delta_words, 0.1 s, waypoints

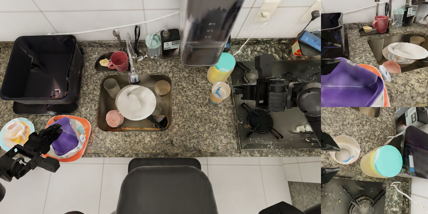R 307 733 332, -19 85 50, 98 13 15, 29. L -460 797 181, 32 57 76, -19 82 -53, 21. Camera 1048, -2 94 33, 100 2 0

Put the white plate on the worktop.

R right 0 tipaway 0 open 1 L right 36 down 2 away 24 tipnear 3 cw 5 open 1
